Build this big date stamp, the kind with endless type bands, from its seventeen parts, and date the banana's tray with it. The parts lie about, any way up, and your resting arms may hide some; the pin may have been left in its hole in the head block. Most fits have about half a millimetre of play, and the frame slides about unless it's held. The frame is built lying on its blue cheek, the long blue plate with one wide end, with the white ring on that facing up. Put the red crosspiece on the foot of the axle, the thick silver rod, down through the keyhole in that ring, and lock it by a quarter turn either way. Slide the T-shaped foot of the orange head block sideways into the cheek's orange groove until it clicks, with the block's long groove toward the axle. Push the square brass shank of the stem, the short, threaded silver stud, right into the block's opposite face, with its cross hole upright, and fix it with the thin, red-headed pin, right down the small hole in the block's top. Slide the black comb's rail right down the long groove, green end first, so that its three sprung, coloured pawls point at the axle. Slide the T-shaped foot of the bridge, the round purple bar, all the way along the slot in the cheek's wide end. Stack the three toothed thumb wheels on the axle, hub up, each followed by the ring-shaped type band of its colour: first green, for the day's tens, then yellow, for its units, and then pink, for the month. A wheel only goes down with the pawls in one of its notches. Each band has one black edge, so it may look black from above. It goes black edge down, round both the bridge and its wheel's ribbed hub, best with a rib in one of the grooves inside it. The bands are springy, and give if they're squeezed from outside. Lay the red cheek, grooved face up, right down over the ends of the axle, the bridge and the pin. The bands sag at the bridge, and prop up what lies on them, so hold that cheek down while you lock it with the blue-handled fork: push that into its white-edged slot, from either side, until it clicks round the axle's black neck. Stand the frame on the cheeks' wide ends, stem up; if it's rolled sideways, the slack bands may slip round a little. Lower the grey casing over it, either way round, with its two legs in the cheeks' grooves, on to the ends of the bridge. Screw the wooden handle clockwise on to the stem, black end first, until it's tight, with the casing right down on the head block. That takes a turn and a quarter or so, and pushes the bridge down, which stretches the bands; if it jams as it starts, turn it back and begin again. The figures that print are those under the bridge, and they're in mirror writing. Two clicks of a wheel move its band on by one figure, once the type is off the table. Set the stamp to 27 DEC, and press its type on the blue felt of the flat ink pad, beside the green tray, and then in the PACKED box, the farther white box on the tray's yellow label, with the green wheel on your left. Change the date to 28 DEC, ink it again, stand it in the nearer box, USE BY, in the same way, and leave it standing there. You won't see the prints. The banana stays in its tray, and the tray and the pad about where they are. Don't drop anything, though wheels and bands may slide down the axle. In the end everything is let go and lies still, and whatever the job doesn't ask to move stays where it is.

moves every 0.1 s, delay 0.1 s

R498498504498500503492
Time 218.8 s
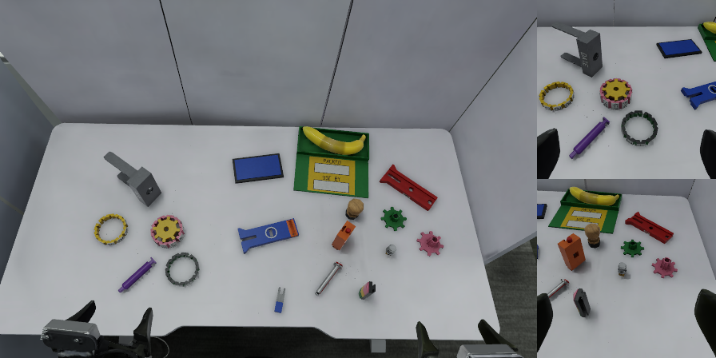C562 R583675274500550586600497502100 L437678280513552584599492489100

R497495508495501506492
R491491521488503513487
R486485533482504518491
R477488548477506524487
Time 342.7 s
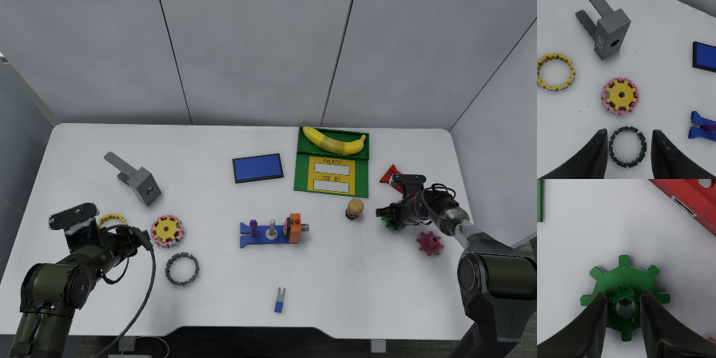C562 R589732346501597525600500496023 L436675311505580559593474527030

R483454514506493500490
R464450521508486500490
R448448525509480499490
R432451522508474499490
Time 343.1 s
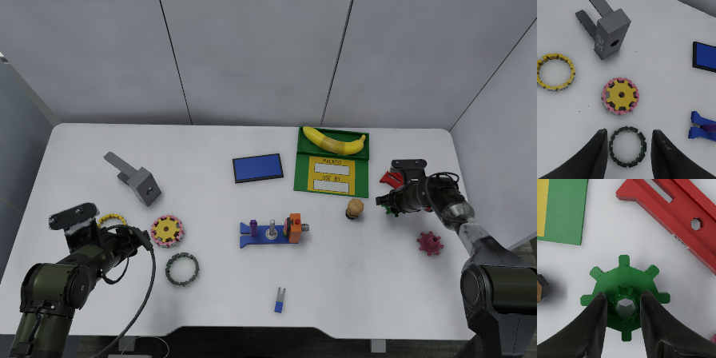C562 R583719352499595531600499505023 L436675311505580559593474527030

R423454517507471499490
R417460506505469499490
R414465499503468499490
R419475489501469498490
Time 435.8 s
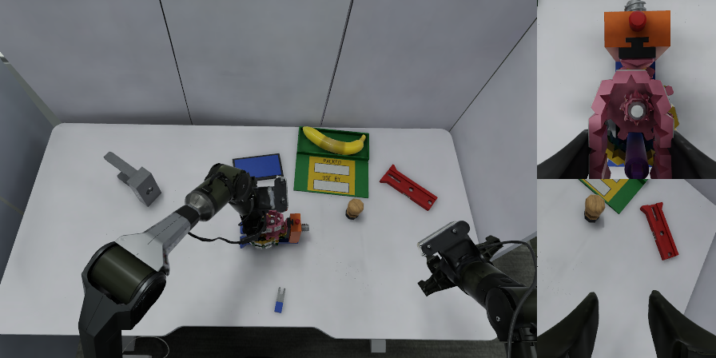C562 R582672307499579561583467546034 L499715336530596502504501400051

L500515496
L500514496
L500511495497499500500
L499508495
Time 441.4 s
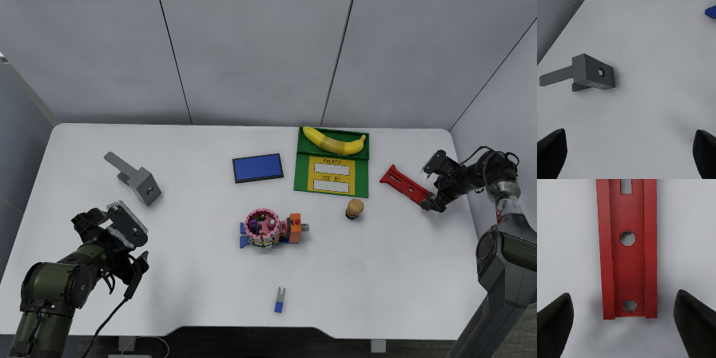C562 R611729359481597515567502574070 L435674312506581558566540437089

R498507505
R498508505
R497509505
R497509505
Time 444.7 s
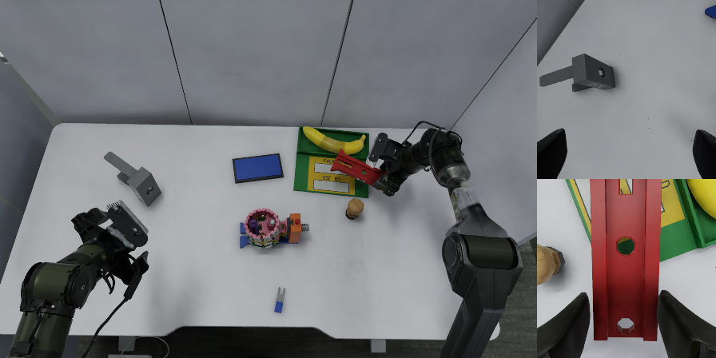C562 R571715365476596516543496590046 L435674312506581558566540436089

R422469470499482499490
R425473461498482499490
R428475455497483499490
R436479451497484498490
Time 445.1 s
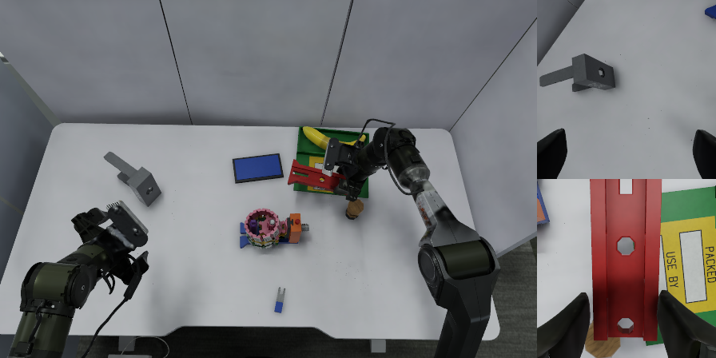C562 R543708357473596510522496598046 L435674312506581558566540436089

R443483448496484498490
R456487452495487497490
R466489457496489497490
R479492468497493497490
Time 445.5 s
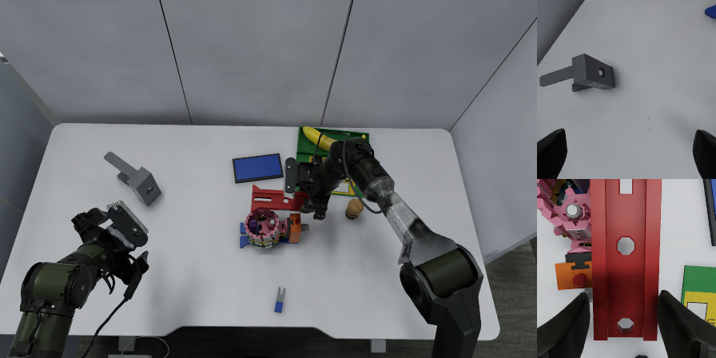C562 R522705343473596501503499600046 L435674312506581558566540436089

R488495477498496498490
R496499486
R501501492
R503499496
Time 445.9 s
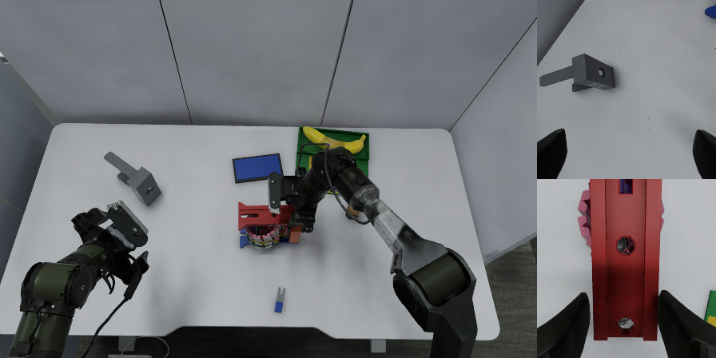C562 R516706336475597497497503600046 L435674312506581558566540436089

R503497498
R503495498
R503494498
R503493498
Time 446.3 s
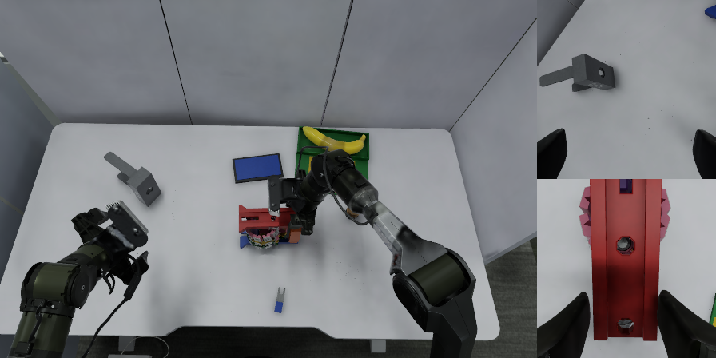C562 R516707335475597496497503600046 L435674312506581558566540436089

R503492499
R503492499
R503493499
R503495499
R502498499
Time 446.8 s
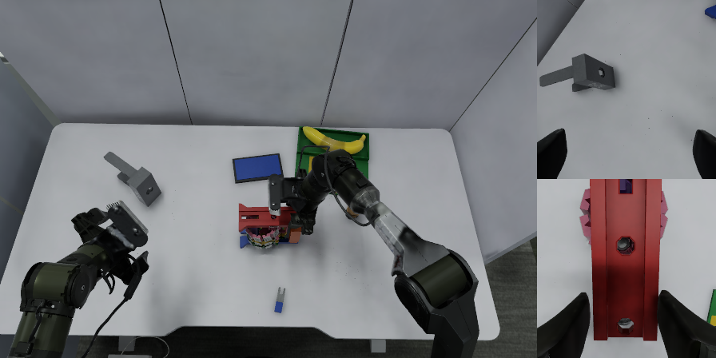C562 R516706335475597498498502600046 L435674312506581558566540436089

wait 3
R500502498
R498505496
R498506497
R498507499
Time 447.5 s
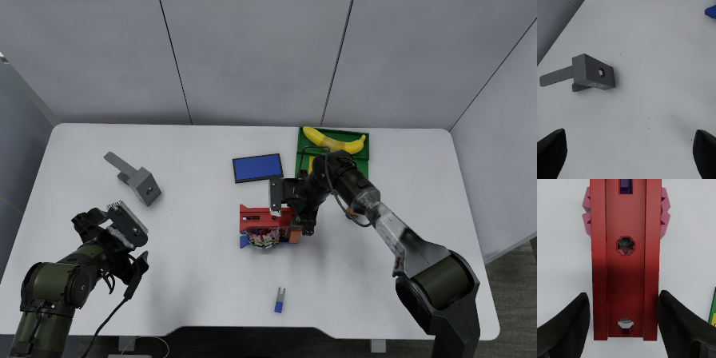C562 R517706334475597497498503600046 L435674312506581558566540436089

R498506500
R497506502
R497506502
R497507502
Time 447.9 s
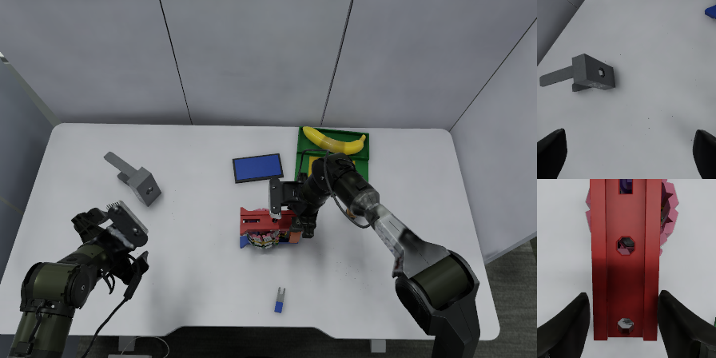C562 R517708334476597497498503600046 L435674312506581558566540436089

R498509501
R498510501
R498513501
R499515501
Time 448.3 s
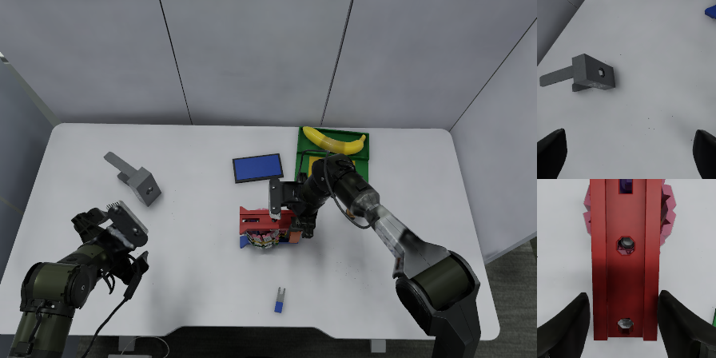C562 R517708334475597498498502600046 L435674312506581558566540436089

R499515501
R500500500500500500490
R500500500
hold
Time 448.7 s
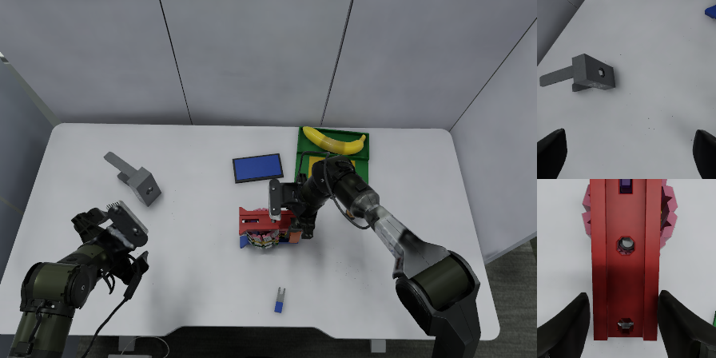C562 R517709334474597498498501600046 L435674312506581558566540436089

R499499502
R498499502
R499495502
R499492502
R498494501
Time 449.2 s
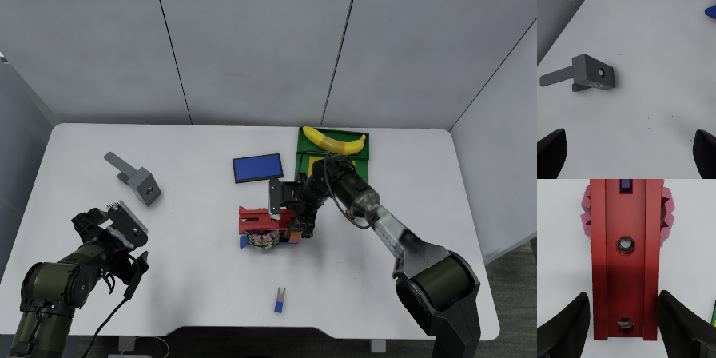C562 R516708334474597499498501600046 L435674312506581558566540436089

R496496501
R497498501
R497500500
R498501500
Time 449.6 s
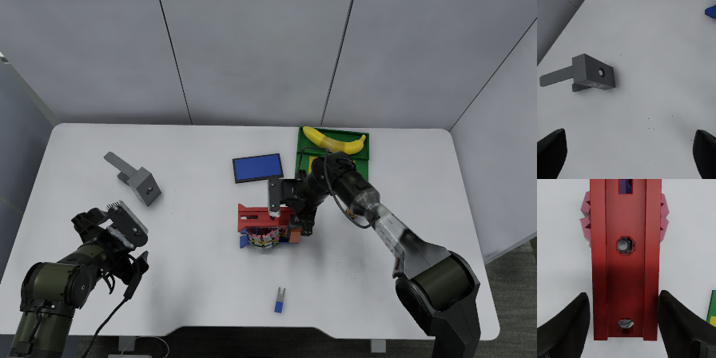C562 R516706335474597499498501600046 L435674312506581558566540436089

R498502500
R499502500
R499502500
R499503500
R499502499
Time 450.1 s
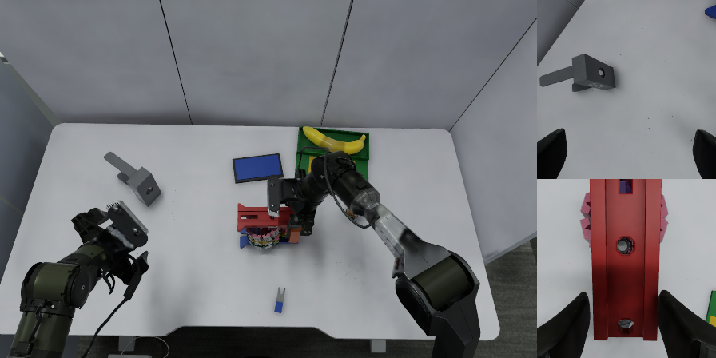C562 R516706335474597499498501600046 L435674312506581558566540436089

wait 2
R501503499499500499490
R501505499
R501504499
R501503499
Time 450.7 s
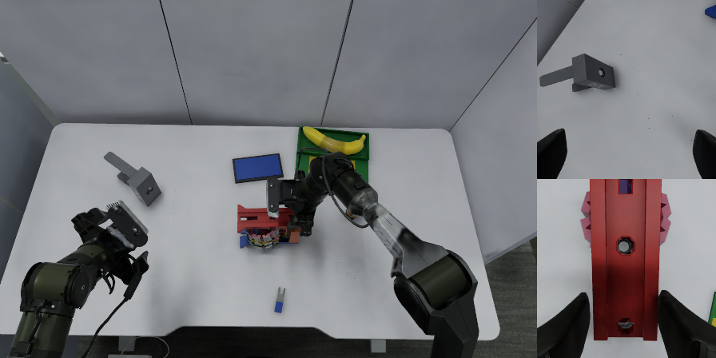C562 R516707335475597498498501600046 L435674312506581558566540436089

hold
hold
hold
hold
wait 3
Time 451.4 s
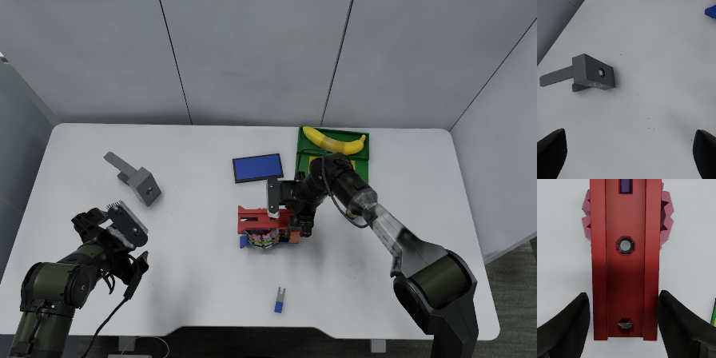C562 R516708334475597498498502600046 L435674312506581558566540436089

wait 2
R500501500
R499502500
R500503500
R500504500
R499505501
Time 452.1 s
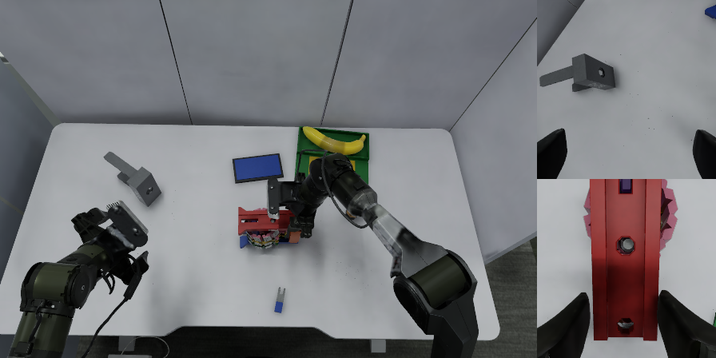C562 R516708334476597497498503600046 L435674312506581558566540436089

R499505501
R499506501
R499507501
R499508501
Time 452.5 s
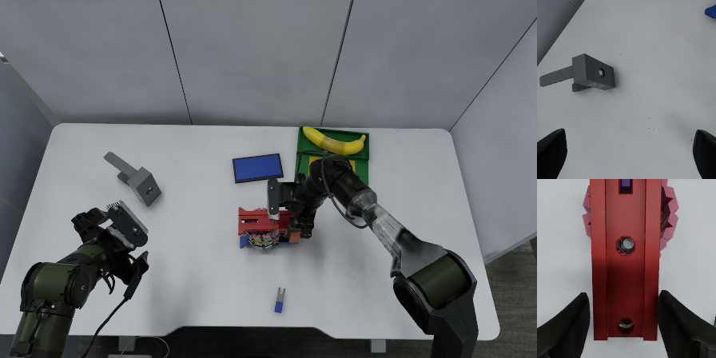C562 R516709334475597497498502600046 L435674312506581558566540436089

R500510501
R500509501
R500507500
R500504500
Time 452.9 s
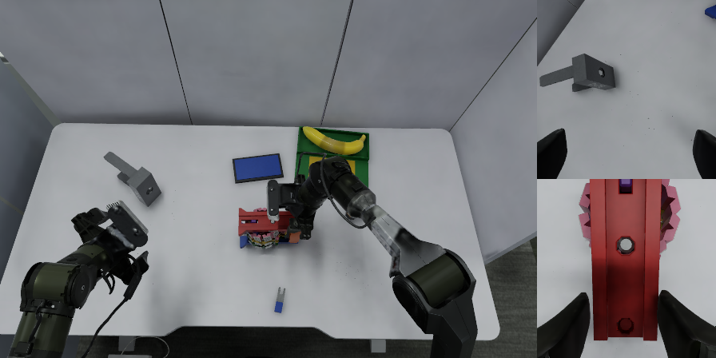C562 R516711334476597498498502600046 L435674312506581558566540436089

R500503500
R500503500
R500503500
R500503500
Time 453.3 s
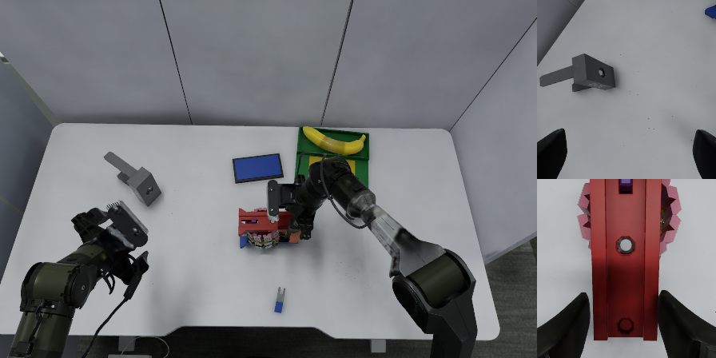C562 R516711334476597498498502600046 L435674312506581558566540436089

R500502500
hold
hold
hold
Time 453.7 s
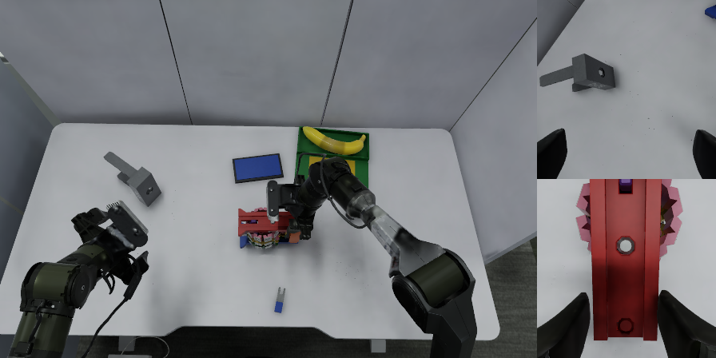C562 R516711334475597498498502600046 L435674312506581558566540436089

hold
R501502499 L503504501499503503496
R501503499499499499490 L506508502497506505500
R502506497498499498490 L515519506494514511493
R503509495497499497490 L523530509490521516495
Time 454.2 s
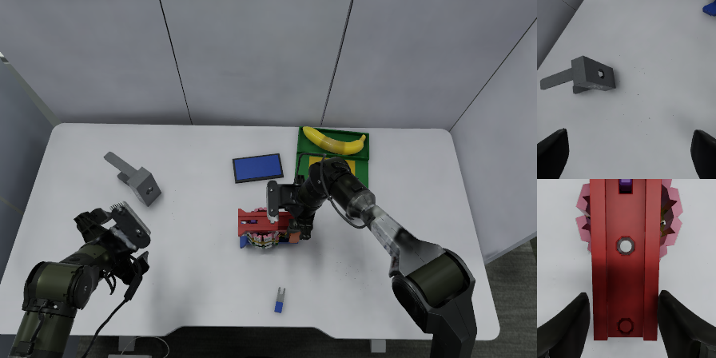C562 R516711334475597498498502600046 L436675313506583556560542432084

R505512495496499496490 L531538510489527521492
R506516494495499495490 L535542508489531525494
R506517493495499495490 L539542505491534527492
R507517492495499495490 L541541503492535527495
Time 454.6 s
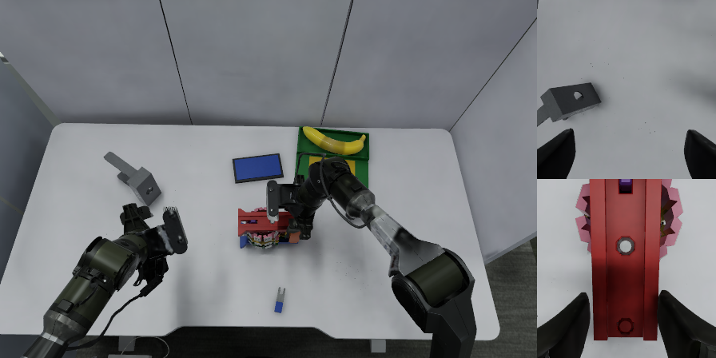C562 R516711334475597497498502600046 L447686316501589546527544414076

R506517493495499495490 L543539499495536527492
R506517493495499495490 L545538496497536526494
R506516493495499496490 L547536492500537525492
R506516492495500496490 L547534489501538525495
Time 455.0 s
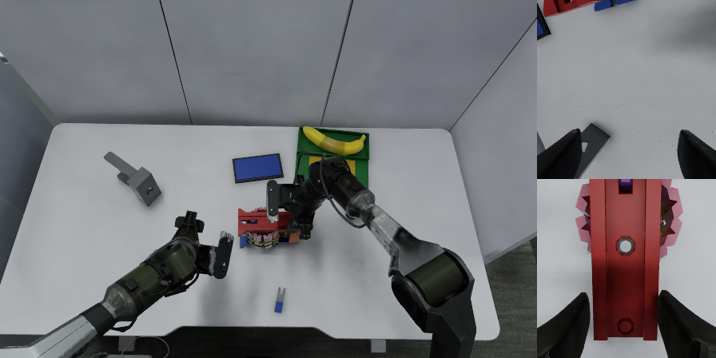C562 R516711334475597497498502600046 L462697317493590543477540411066

R506517492495499496490 L548533484502539524493
R507517493495499495490 L548533481503539523495
R507517493495499495490 L548532475505540522492
R507517493495499495490 L548532471506540522494
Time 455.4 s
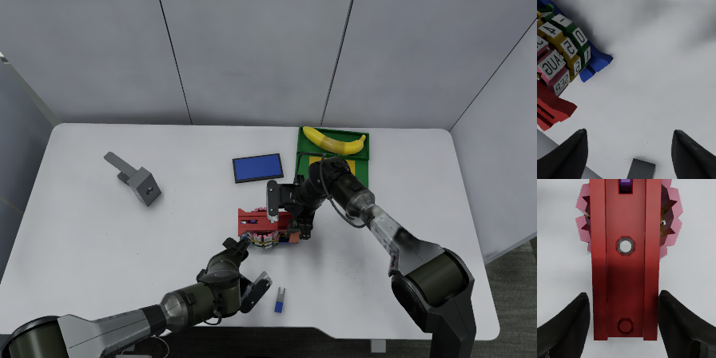C562 R516711334475597497498502600046 L481707312491587549432531433058

R506516492495499496490 L547532466507541521492
R506516493495500496490 L546532462508541520495
R506517493495499495490 L541530460508539518493
R507517493495499495490 L537528458508537516495
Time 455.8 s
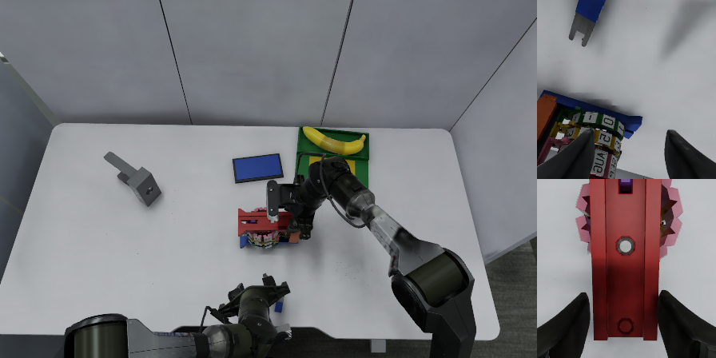C562 R516711334475597497498502600046 L499717300499581558405517474048

R507516493495499495490 L528524463507531513494
R506516493495500496490 L521521467506527511500
R506517492495500496490 L512515477504518508500
R506517492495500496490 L505510484503512506500
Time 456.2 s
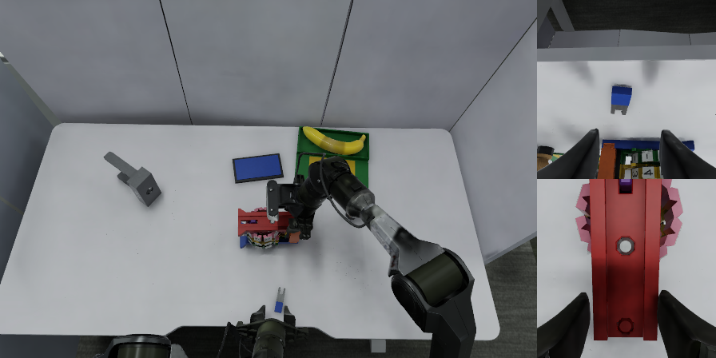C562 R516711334475597497497502600046 L511726286511577562401505512042

R507517493495499495490 L500506493503506504500
R507517493495499495490 L497503497502504503500
R507517493495499495490 L495502499502502503500
R506516493495500496490 L494502500501501503500
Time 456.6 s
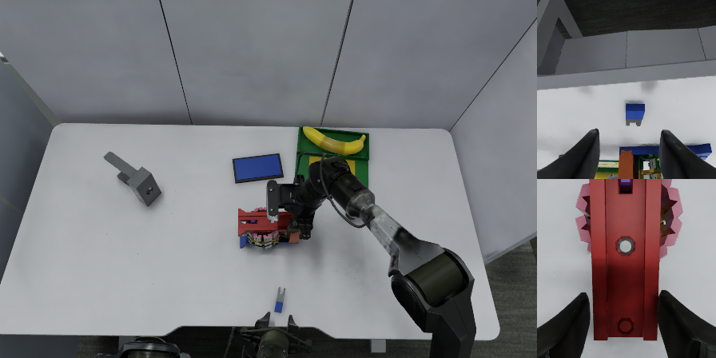C562 R516711334475597497497502600046 L512726284513577563402503517042

R506516492495500496490 L494502500501501503500
R506517492495499496490 L494502500
R507517493495499495490 L495502500
R507517493495499495490 L496501500
R506517493495499495490 L498500501
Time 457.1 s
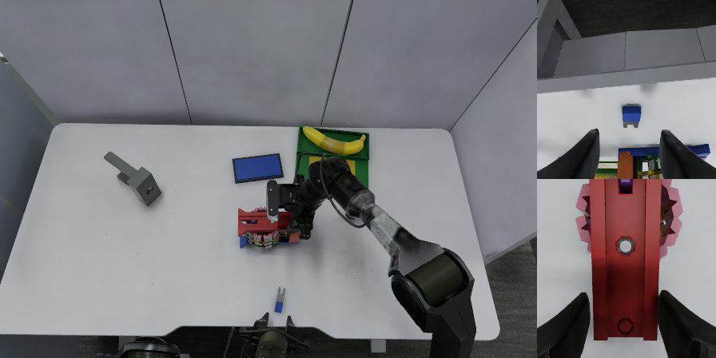C562 R516711334475597497497502600046 L511727284513577563402502518042

R506516492495500496490
R506516492495500496490
R506517492495500496490
R507517493495499495490
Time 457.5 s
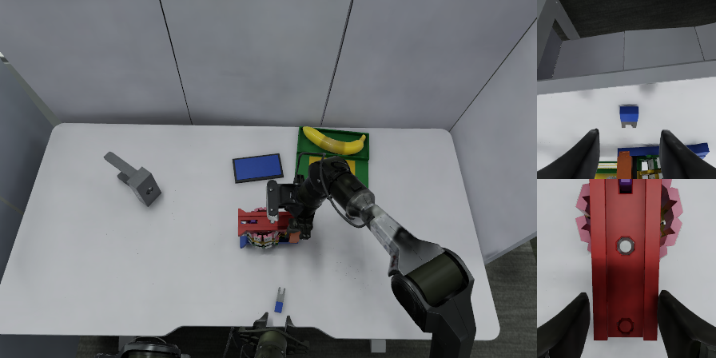C562 R516711334475597497497502600046 L511727284512577563402501518042

R507517493495499495490
R507517493495499495490 L500502502
R506517492495500496490 L500505504
R506517493495500496490 L501510509
R506517493495499496490 L502513512
R507517493495499495490 L503514511498499499500
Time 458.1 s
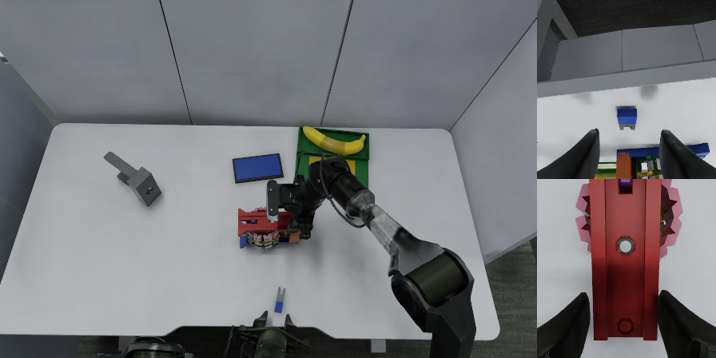C562 R516711334475597497497502600046 L510729286511576564402499518042

R507517493495499495490 L503510507
R506516493495499495490 L503508505
R506516492495500496490 L505507505
R506517492495500496490 L505507506
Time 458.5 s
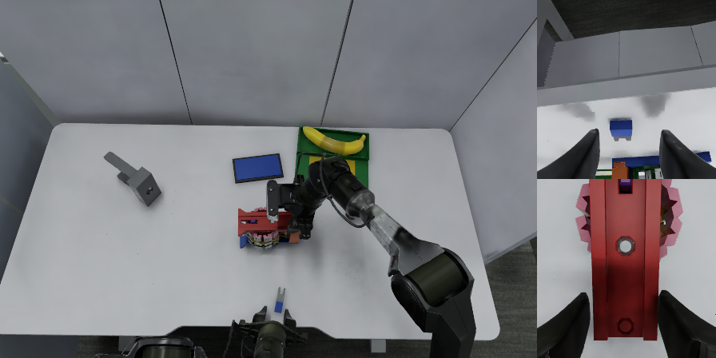C562 R516711334475597497497502600046 L510732288510577563402498517042

R506517493495500496490 L505507506
R507517493495499495490 L505505504
R507517493495499495490 L506505504
R506517493495500496490 L506505504
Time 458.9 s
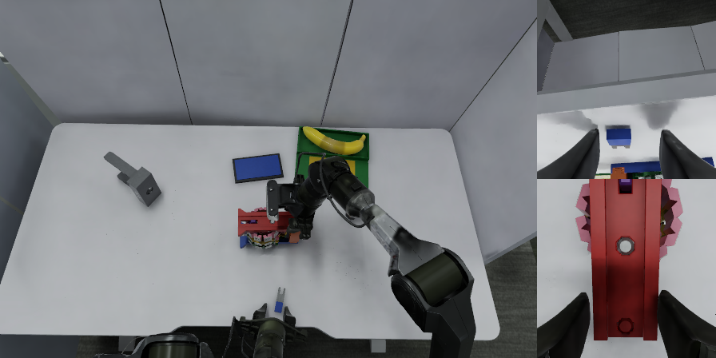C562 R516711334475597497497502600046 L510734290510577563402498518042

R506516492495500496490 L506504503
R506516492495500496490 L505504501
R507517493495499495490 L504504500498500498460
R507517493495499495490 L503504500498500498460
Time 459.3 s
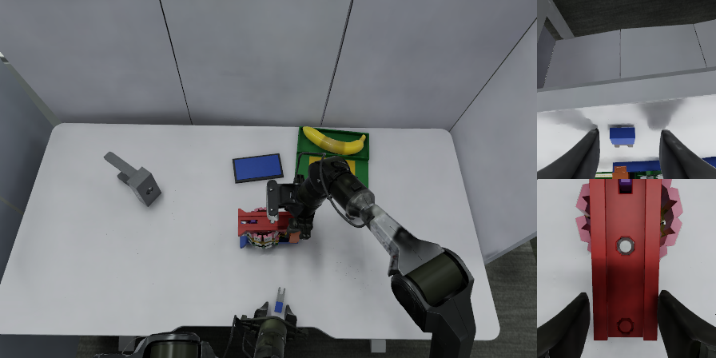C562 R516711334475597497497502600046 L511734291511576564402499518028

R507517493495500495490 L502504500498500499473
R506517492495500496490 L501504499498500499484
R506517492495500496490 L501504499498500499484
R506517492495499496490 L501504499498500499484
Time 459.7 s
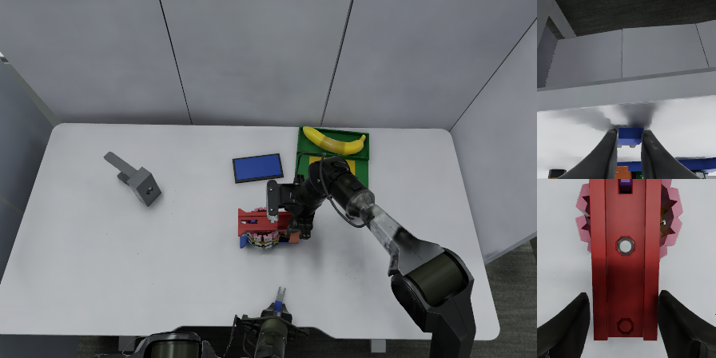C562 R516711334475597497497502600046 L512734291512576564402500518017

R507517493495499495490 L501503499
R507517493495499495490 L500503499
R506517492495500495490 L500503499
R506516492495500496490 L500503499
R506516493495500496490 L500503498
R506517492495499496490 L500503498
R507517493495499495490 L500503498
R507517493495499495490 L500503498
R507517493495500495490 L500500498
R506516492495500496490 L499497498
R506516492495500496490 L499487499
R506517492495499496490 L500477500499499500490
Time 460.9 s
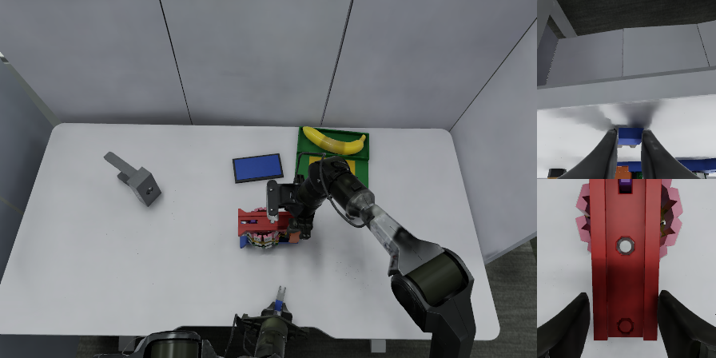C562 R516711334475597497497502600046 L512734291512576563402500518017

R507517493495499495490 L499465511501495500490
R507517493495499495490 L499455522505491499490
R507517493495500495490 L497448538508486499490
R506516492495500496490 L492445547510482499490
